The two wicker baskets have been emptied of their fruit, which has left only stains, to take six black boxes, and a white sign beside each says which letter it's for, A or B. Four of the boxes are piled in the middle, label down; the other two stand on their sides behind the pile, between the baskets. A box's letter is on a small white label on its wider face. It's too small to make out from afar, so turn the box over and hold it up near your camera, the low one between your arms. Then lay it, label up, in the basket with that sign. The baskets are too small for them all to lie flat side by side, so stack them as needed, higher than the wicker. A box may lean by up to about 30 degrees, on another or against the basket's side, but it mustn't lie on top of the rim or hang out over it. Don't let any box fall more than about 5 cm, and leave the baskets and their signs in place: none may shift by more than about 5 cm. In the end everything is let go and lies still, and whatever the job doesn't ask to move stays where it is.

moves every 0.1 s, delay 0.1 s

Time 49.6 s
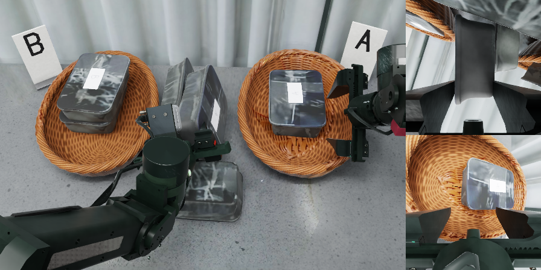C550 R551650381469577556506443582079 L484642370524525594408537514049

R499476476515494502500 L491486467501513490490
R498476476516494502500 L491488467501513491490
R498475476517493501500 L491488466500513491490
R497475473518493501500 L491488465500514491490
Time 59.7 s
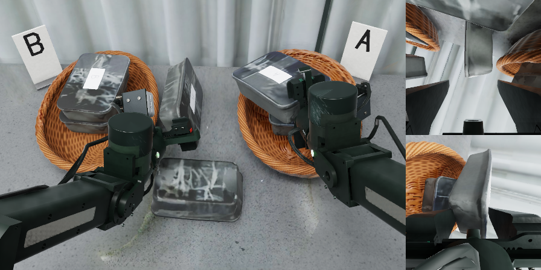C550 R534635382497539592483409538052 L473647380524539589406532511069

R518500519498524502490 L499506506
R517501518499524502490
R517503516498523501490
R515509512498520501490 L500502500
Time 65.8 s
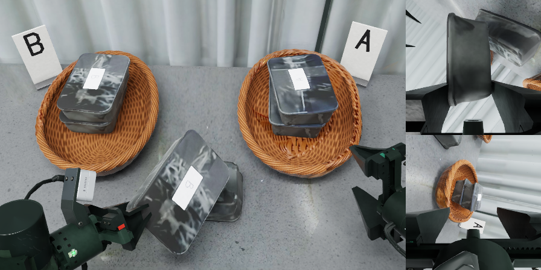C550 R549633339465533587478406527083 L469638329573525564438565545047

R498485488508492501500 L500498480499506496490
R498485488508492501500 L500499480499506496490
R497486490507492500500 L501498483500505497490
R497487492506493500500 L501498487500505497490
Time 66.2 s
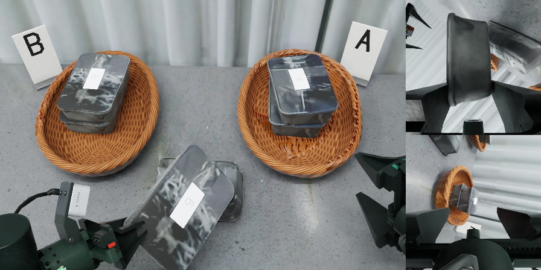C550 R550632335457528586479405521083 L468638322578523559444569547047

R497488493506494500500 L501497489500504498490
R497490493505495500500 L500497489500504498490
R497489493506495499500 L500498489500503498490
R497488494506495499500 L501499490501503498490
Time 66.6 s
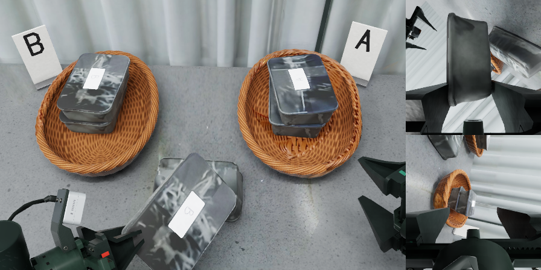C550 R550631333453526584479404518083 L468638318580522556448571548047

R497489494506495500500 L501499491501503498490
R497489496505496500500 L501497494501503499490
R497489498505497499500 L501497496
R497490499505498499500 L501497497
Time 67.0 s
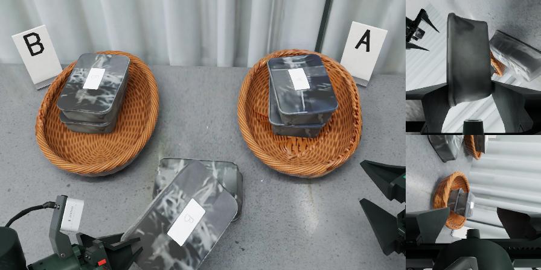C550 R550631332451525584480403516083 L468639316582521554450572548047

R498489499505498499500 L501495499
R498489499504498499500 L501495499
R497490499504498499500 L501495499
R498493499503498499500 L501496499
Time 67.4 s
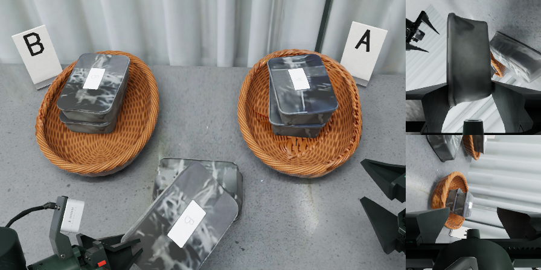C550 R550630332450523584479403514083 L468639316582521553450572548047

R499496499 L500497500
R499497500 L500498500
hold
hold
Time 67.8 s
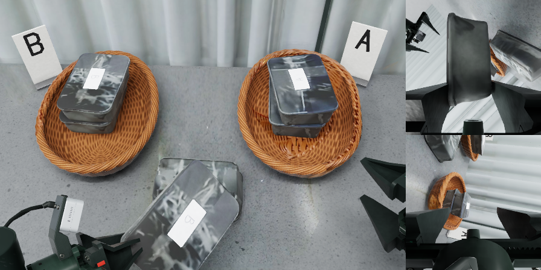C550 R549629331449522583479403512083 L468638316582520553451571550047

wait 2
R490507501500497497500 L494499512497497498490
R479515503501494494500 L488497524495494496490
R473521504501492492500 L484495532494491494490
R473522505502493490500 L483494534493491493490
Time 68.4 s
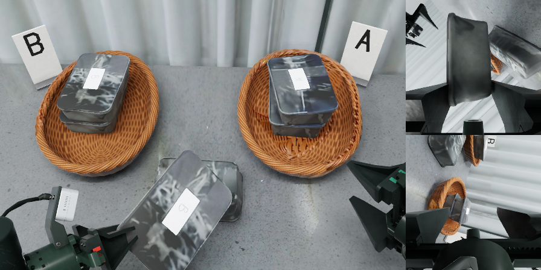C550 R544632332445523580474404510083 L466638321581520556451575544047

R477518504502494491500 L484494531493492494490
R477519504502493491500 L484494531493492493490
R475520505502492491500 L483495533493491493490
R473522505502492490500 L482495535493490493490
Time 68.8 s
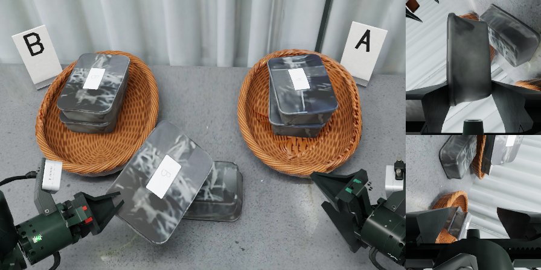C550 R534639333440528575462408504083 L459636333576519562453582532047

R483513504502495493500 L488497523495493495490
R484513504503495494500 L488498523495493495490
R478517505503494493500 L485497529494492493490
R472521504503492491500 L481496536493490492490
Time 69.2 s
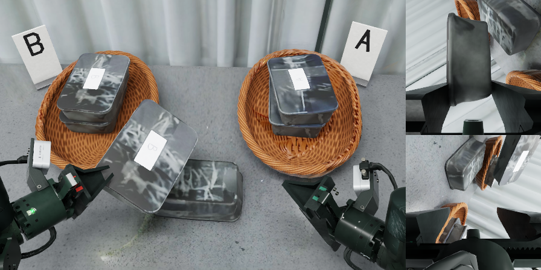C550 R526645334435532569454411498083 L455634343572518567457588522047

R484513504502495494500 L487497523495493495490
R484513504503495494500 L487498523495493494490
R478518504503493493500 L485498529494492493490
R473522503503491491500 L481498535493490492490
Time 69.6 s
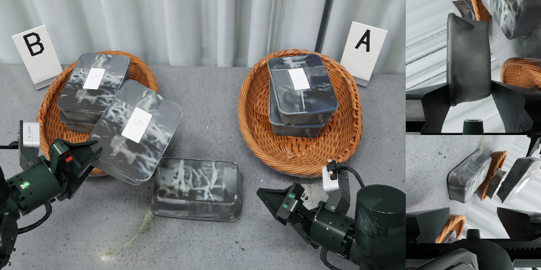C550 R517651336432535564447416490083 L449633353567517572463592513047

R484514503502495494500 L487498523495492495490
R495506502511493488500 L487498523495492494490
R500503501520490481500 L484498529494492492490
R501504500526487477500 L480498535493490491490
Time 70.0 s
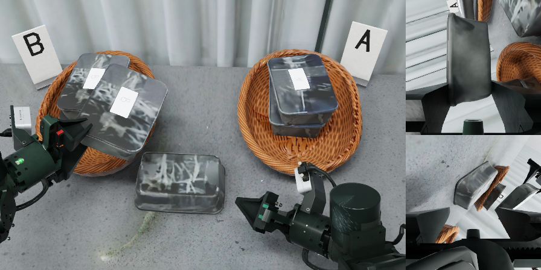C550 R511655337429538560439425476083 L444631363562516577469595505047

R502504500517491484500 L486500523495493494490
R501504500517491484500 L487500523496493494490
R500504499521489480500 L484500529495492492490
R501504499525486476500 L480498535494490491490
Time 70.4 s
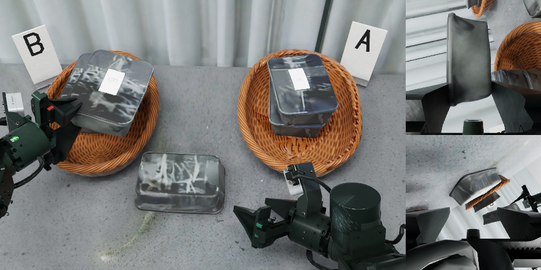C550 R512655337430537561430450449083 L439630374557516581477597497047

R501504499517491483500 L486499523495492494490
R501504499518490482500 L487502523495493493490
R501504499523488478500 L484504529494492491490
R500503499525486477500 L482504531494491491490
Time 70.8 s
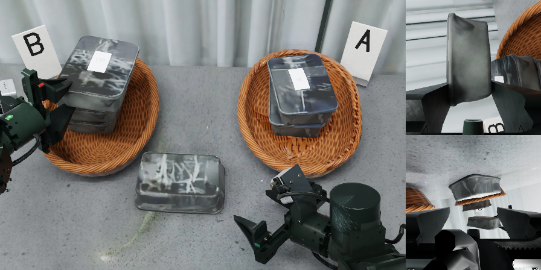C550 R512655338430538561431485429083 L434628384551515585486599491047

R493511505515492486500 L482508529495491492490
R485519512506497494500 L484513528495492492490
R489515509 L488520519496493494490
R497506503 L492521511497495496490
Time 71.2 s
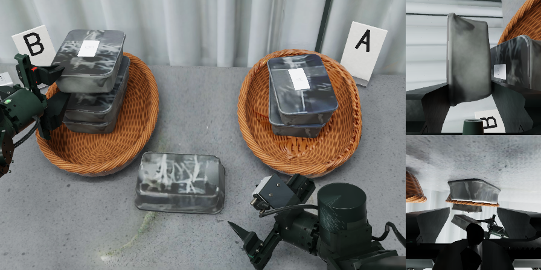C550 R509658340430538560438509422083 L429631394545515588497599485047

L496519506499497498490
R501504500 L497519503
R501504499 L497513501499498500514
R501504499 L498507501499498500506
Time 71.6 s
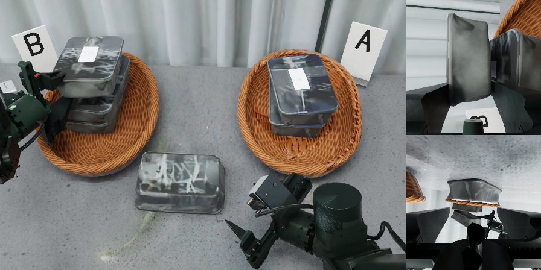C550 R508658341430537561438510422083 L428636396543515589499599484047

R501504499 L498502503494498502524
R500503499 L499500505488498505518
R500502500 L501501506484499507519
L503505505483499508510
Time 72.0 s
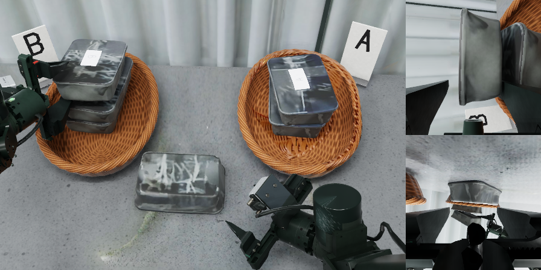C550 R508659341430538561438510422083 L427634397542522588496597477073

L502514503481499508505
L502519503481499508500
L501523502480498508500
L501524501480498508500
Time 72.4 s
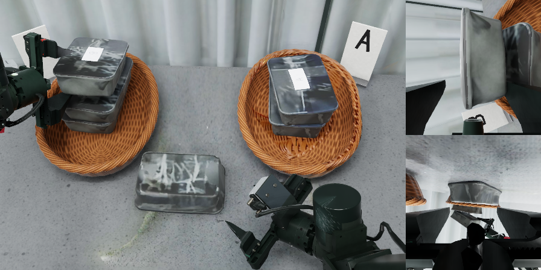C550 R508659341430538561437509423083 L428633400539542582487591460080

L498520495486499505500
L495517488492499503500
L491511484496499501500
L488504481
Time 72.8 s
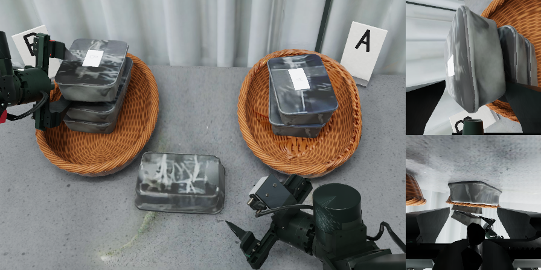C550 R508659341430538561437509423083 L428637397537554576483584449080

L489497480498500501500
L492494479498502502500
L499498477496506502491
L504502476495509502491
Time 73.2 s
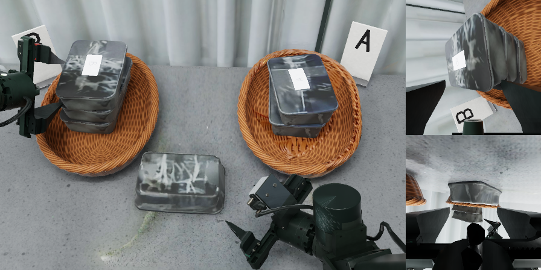C550 R508659341430538561437509423083 L425632390538554575481584450078

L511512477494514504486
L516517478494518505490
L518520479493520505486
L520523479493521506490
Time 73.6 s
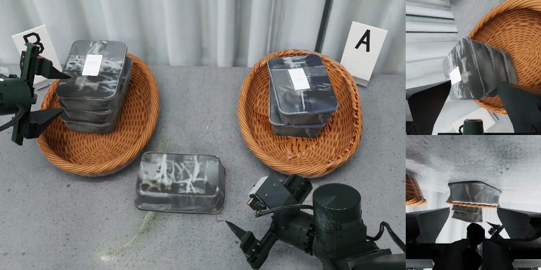C550 R508659341430538561437509423083 L429632383549558565468582452061

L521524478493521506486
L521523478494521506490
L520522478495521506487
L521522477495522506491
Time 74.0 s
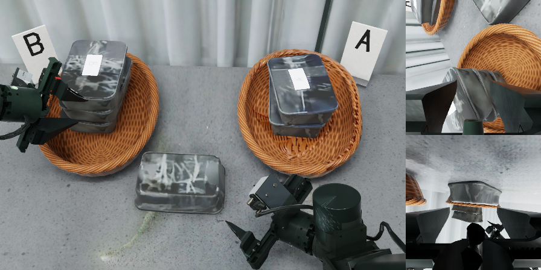C550 R508659341430538561437509423083 L436637376560564548451577459044

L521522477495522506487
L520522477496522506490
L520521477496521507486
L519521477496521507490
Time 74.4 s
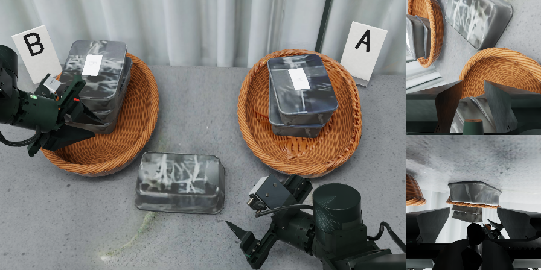C550 R508659341430538561437509423083 L444643369566569529436572473028

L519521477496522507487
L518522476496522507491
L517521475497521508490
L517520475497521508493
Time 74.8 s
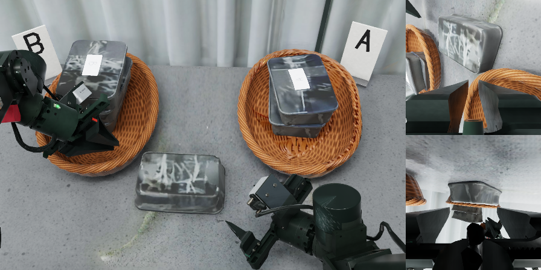C550 R508659341430538561437509423083 L451648363566574512426567492012

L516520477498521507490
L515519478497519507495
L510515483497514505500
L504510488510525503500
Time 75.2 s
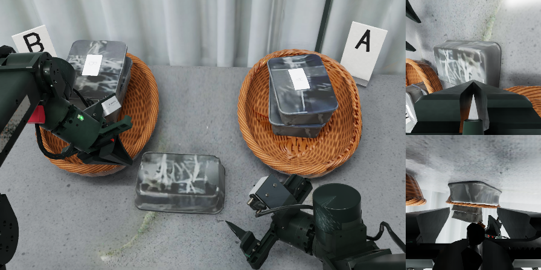C550 R508659341430538561437509423083 L457652357561579497422561512000

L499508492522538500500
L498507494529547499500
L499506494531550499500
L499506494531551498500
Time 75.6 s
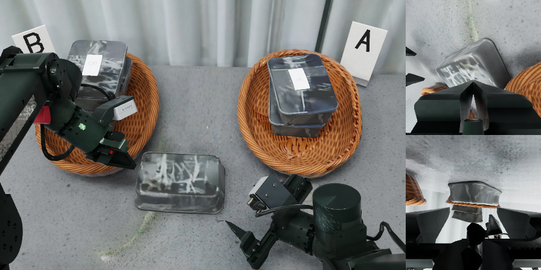C550 R508659341430538561437509423083 L458653357559580494440549563000

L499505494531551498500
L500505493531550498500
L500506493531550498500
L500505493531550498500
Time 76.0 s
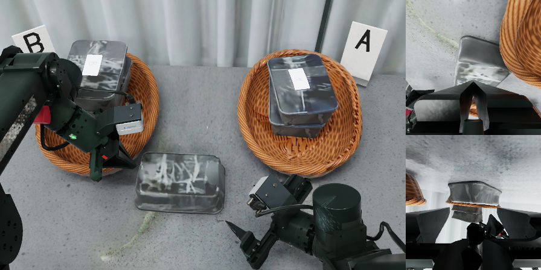C550 R508659341430538561437509423083 L458653358558581493494512599000

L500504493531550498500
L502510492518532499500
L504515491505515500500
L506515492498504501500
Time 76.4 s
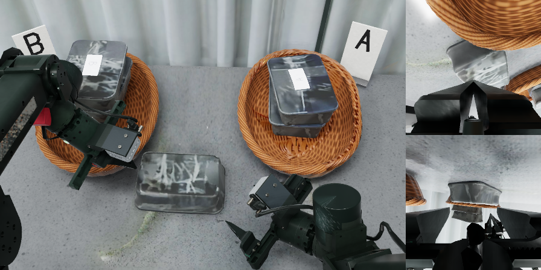C550 R508659341430538561437509423083 L459653358556582494542478588000

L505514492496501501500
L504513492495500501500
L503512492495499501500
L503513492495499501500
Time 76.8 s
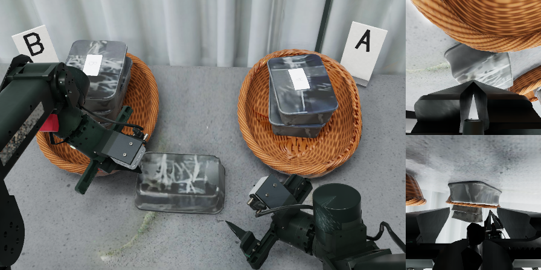C550 R508659341430538561437509423083 L461656358556582494544476586000

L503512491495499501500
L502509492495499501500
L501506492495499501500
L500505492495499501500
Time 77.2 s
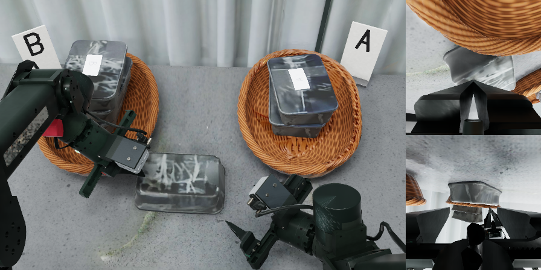C550 R508659341430538561437509423083 L462659358556583494544476586000

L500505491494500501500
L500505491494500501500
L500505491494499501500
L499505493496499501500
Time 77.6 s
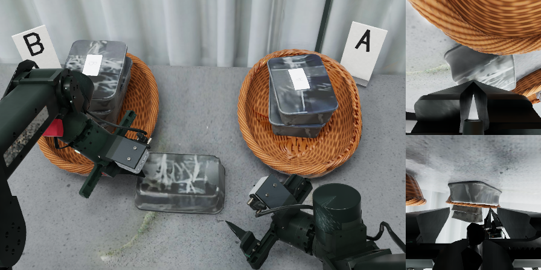C550 R508659341430538561437509423083 L462659358556583493544477587000

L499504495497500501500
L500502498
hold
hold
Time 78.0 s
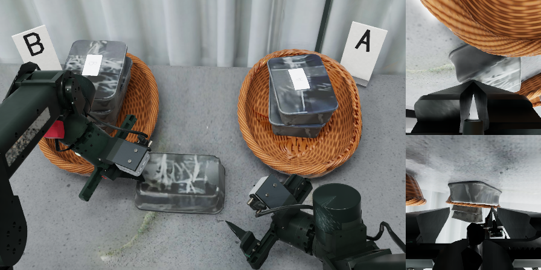C550 R508659341430538561437509423083 L462660356555583491544480588000

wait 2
L498497500501499499500
L497494501503498499500
L494497502506496499500
L492500505508494499500
R493506504500499500500 L489509507511492500500
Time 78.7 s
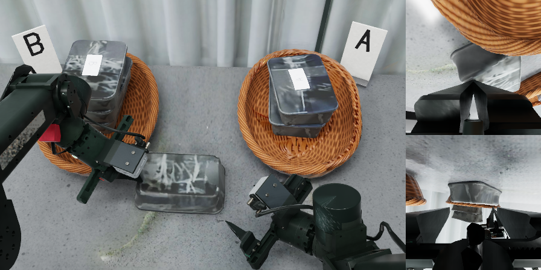C550 R508659341430538561437509423083 L460660356556583497541476588000

R485512508 L487515508513490501500
R479517511500498500500 L485520510515489503500
R477518515 L484522512516489504500
R484516512 L491519512511493503500
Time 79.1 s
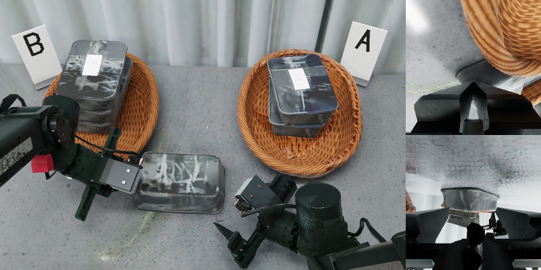C550 R502665344428539558440508420083 L456667356553584513532466588000

R491513508 L498514511506496501500
R497507506 L502509507503499500500
R499504505 L502507503
R494501503 L504505503
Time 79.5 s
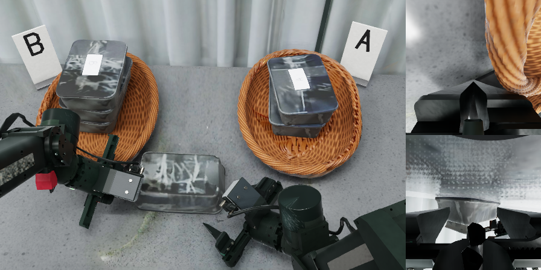C550 R498670346428539558440508420083 L455671358551584520529461587000

R489500502 L507504502
R487499502 L510503502
R489500503 L510501501
R490501500 L509500500
